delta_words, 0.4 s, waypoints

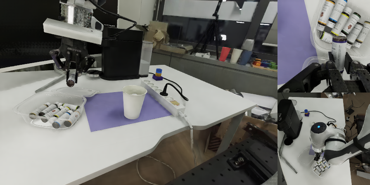R -210 192 463, -13 99 -4, -96 -14 -25, 23. Camera 321, 5 43 90, 99 -11 0

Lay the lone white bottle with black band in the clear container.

R left 75 down 30 near 36 cw 21 tipleft 1 close 23
